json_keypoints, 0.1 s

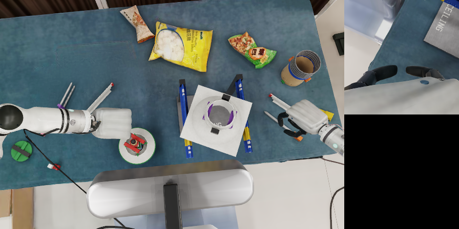R 330 -387 170, -18 38 -91, 90 44 0, 13, tips 2 103 113, -13 117 145, -18 69 92, -34 75 80, -50 77 69. L 356 150 276, -10 25 -96, -11 -96 -24, 31, tips -1 96 120, 17 125 146, 21 69 88, 37 74 78, 53 78 69. Camera 199 -6 1119, 22 -3 -97, -11 -99 0
{"right": {"points": [351.8, -432.7, 278.6, 314.8, -394.3, 169.8, 344.8, -379.6, 169.9], "thumb": [2.4, 102.9, 113.3], "index": [-12.6, 117.5, 144.9], "middle": [-17.9, 69.4, 92.4], "ring": [-34.4, 74.8, 80.5], "little": [-50.5, 76.9, 68.9]}, "left": {"points": [367.7, 119.3, 391.8, 353.3, 125.6, 270.1, 359.1, 174.3, 282.5], "thumb": [-1.1, 96.4, 120.0], "index": [16.6, 124.6, 146.0], "middle": [20.5, 68.8, 87.6], "ring": [37.1, 73.9, 77.9], "little": [53.2, 77.6, 69.1]}}

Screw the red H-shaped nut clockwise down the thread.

{"right": {"points": [351.6, -432.6, 278.8, 313.1, -394.9, 170.0, 346.3, -378.7, 170.2], "thumb": [2.6, 103.2, 112.6], "index": [-12.6, 117.2, 144.8]}, "left": {"points": [375.7, 146.2, 395.4, 363.5, 150.5, 273.7, 360.6, 196.5, 284.9], "thumb": [-1.1, 96.3, 120.0], "index": [16.6, 124.7, 146.0]}}
